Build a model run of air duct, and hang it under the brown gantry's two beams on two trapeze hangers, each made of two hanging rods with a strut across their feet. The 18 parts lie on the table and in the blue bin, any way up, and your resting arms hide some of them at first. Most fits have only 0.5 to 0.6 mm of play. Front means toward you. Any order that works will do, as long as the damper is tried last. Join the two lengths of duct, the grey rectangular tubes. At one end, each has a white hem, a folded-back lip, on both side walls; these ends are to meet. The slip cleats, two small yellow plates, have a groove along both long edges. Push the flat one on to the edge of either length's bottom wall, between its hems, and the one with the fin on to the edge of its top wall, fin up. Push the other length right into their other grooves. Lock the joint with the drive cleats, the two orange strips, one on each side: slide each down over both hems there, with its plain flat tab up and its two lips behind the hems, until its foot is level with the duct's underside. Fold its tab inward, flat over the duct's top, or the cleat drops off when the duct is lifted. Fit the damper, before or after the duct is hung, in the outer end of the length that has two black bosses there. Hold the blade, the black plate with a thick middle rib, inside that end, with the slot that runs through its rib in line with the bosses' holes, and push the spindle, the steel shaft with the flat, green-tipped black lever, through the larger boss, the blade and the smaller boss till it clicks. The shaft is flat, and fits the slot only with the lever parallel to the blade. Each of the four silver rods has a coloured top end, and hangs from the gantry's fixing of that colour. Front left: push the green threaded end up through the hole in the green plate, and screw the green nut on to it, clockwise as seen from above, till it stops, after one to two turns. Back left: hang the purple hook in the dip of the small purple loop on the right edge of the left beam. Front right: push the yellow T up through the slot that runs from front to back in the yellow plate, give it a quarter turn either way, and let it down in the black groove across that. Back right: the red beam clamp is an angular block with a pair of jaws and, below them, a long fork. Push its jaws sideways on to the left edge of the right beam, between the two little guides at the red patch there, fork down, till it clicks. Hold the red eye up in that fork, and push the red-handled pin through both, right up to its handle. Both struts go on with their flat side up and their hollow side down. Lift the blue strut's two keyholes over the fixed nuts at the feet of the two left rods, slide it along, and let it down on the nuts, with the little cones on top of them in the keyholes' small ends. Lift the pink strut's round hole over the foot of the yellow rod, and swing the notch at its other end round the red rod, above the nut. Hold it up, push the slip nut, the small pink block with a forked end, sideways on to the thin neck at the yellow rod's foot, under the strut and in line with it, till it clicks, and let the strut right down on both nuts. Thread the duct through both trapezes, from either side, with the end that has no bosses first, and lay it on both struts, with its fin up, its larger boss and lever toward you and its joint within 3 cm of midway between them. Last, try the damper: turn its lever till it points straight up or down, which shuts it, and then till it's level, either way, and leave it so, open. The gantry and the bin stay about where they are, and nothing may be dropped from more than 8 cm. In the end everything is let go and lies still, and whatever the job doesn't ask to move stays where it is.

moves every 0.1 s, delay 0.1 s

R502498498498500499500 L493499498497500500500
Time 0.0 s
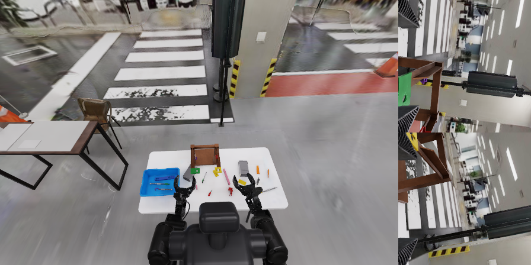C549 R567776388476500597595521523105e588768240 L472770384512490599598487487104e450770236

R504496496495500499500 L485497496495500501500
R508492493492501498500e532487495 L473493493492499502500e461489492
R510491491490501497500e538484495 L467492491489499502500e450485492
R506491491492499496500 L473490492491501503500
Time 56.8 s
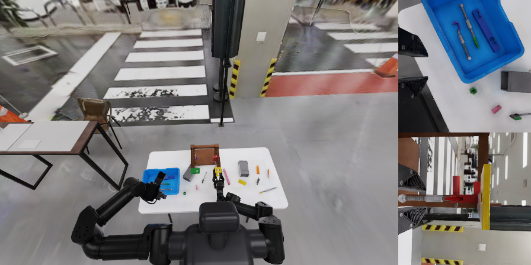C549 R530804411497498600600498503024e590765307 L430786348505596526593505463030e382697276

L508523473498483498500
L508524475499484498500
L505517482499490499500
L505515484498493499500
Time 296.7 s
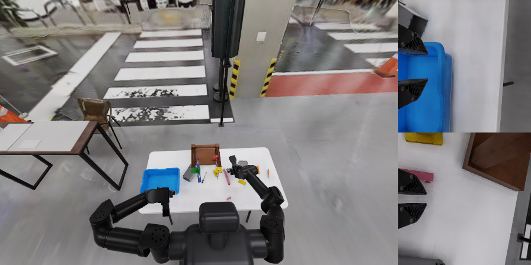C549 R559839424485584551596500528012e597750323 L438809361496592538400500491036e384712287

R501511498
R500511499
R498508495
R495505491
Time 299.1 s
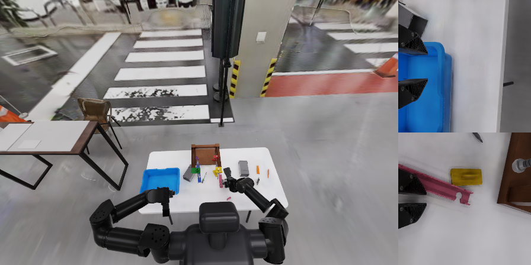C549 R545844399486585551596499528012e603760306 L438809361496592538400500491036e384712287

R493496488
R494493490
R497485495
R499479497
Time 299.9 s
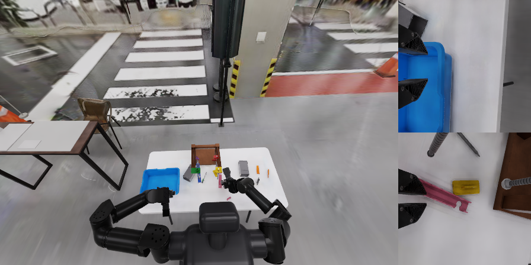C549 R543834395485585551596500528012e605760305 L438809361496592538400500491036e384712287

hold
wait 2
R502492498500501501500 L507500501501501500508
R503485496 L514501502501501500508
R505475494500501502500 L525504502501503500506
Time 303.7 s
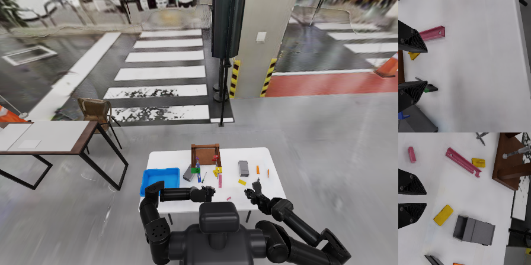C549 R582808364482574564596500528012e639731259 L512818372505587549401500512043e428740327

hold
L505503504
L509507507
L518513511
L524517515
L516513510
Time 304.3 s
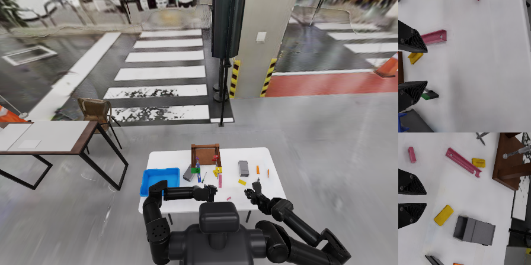C549 R582809364482574564596500528012e639731259 L519822377506587550401500512043e434742329

L515514510
L521517511
L524516510
L518513508
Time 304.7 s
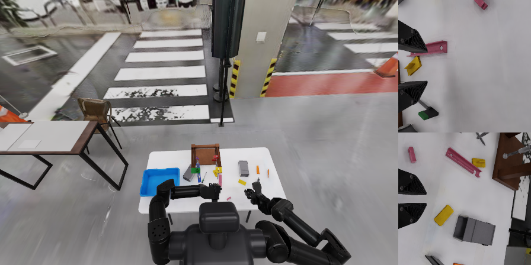C549 R582809364482574564596500528012e639731259 L527828382506587550401500512043e444743331

L515511506
L512509505
L509508504e512507496
L508507503e510507496
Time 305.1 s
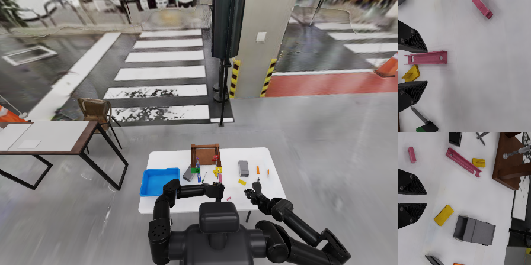C549 R582809364482574564596500528012e639731259 L532831384505587550401499512043e451745331

L507505501
L506503502
L506503502
L506504502
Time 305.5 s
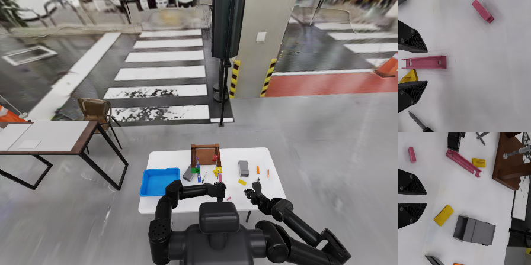C549 R582809364482574564596500528012e639731259 L535832385505587549401500511043e455746330

L506504502
L504503501
L502502500
L500502499
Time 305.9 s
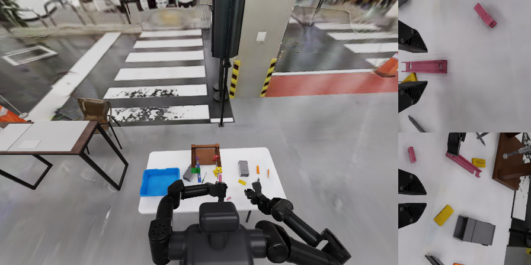C549 R582809364482574564596500528012e639731259 L537833386505587549401500511043e457746330

hold
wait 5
L500502500
L500505501
L500510502
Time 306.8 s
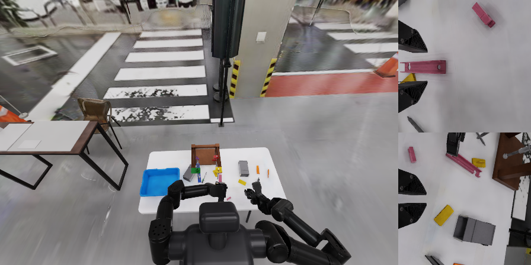C549 R582809364482574564596500528012e639731259 L537834386506587549401500512043e457747330

L500512503501499499500
L500514503
L500513503
L500508502
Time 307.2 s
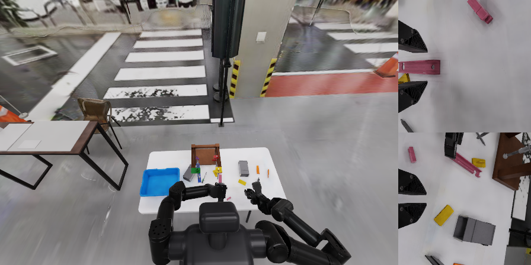C549 R582809364482574564596500528012e639731259 L537839387506586550401501511043e459748329

L499506503
L500507503
L500507503
L500507502
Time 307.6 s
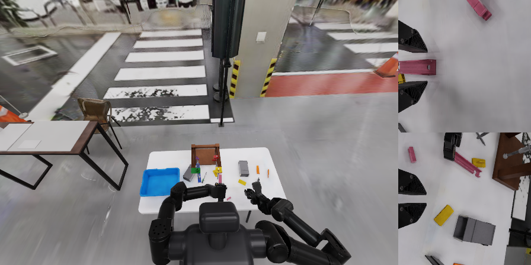C549 R582809364482574564596500528012e639731259 L537841388506586550401501511043e461749328

L500506502
L500506502
L500503501500500501460
L500501500500500501460
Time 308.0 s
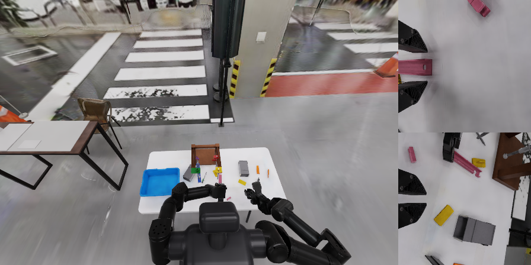C549 R582809364482574564596500528012e639731259 L537844388506586550401501511039e462749328

L500500500500500500466e500504497
L499500501500500500475e499504497
L498500501499499500475
L498500502500499500475
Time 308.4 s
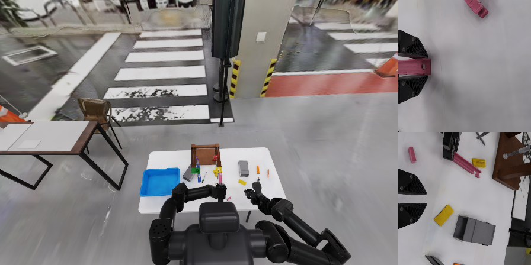C549 R582809364482574564596500528012e639731259 L537844388506586550401500511025e463750327

hold
hold
hold
hold
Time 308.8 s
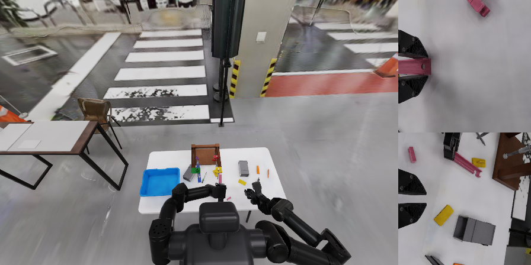C549 R582809364482574564596500528012e639731259 L537844388506586550401500511025e463750327

hold
L500496500
L500491500
L502482499
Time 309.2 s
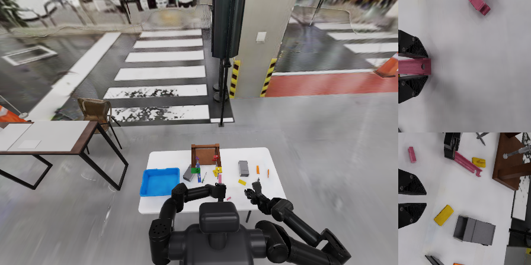C549 R582809364482574564596500528012e639731259 L536843388505586550401500510025e461750327

L504475498499501499490
L510473492497502495490
L514474487495502491490
L518480478492502488490
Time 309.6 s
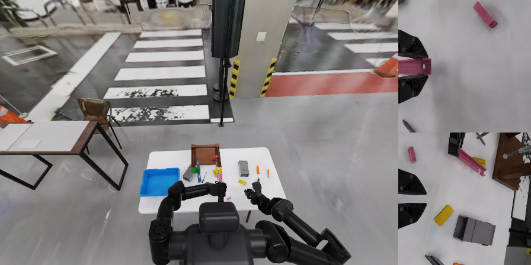C549 R582809364482574564596500528012e639731259 L538835386509588547401504511025e458748329

L522483473491502485490
L515490481494501490490
L514491481494501490490
L520487475492501485490
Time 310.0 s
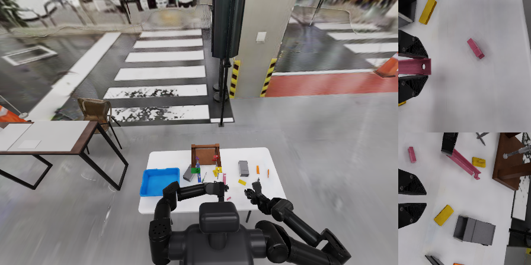C549 R582809364482574564596500528012e639731259 L545829377526589537403523512025e450749328

L513491482494501490490
L513490482494500490490
L518485477493500485490
L520481473492499482490
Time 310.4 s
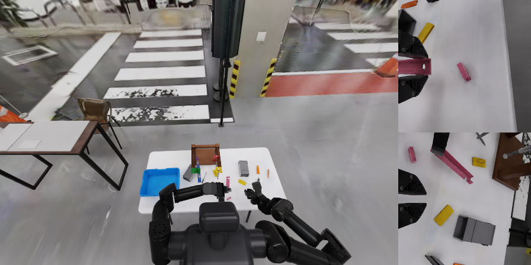C549 R582809364482574564596500528012e639731259 L552824369542586529410542509025e445751325

L519480473491499482490
L517478475491499482490
L515478477492498482490
L513478479493497482490
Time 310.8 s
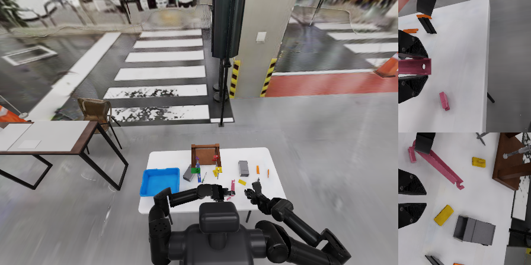C549 R582809364482574564596500528012e639731259 L558816360563575521423564501025e438755319

L512477479493497482490
L509477482493496482490
L507476484493496482490
L503478486494495483490
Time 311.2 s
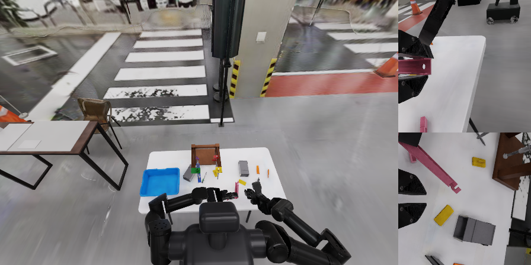C549 R582809364482574564596500528012e639731259 L562807352579558518442581491025e432759312

L501477489495494483490
L498479490494494482490
L496480492495494482490
L491483495496492483490e486509472
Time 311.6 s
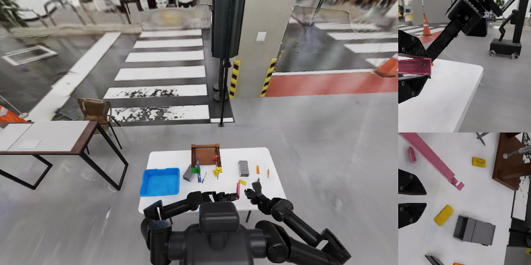C549 R582809364482574564596500528012e639731259 L562798349590538522466592482025e426762303

L489483495496492483490e487508471
L485486497496492483490
L482487499496491483490
L478491499497491484490
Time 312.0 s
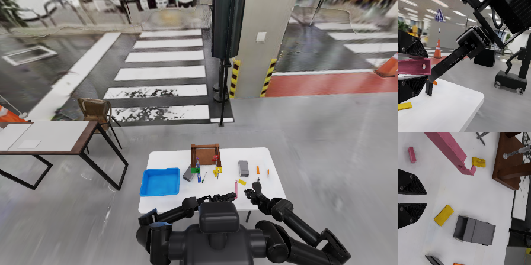C549 R582809364482574564596500528012e639731259 L557793349593519531489596476025e421764293

L475493500498490484490
L470497502498490484490
L467501502498489485490
L465505502499489487490
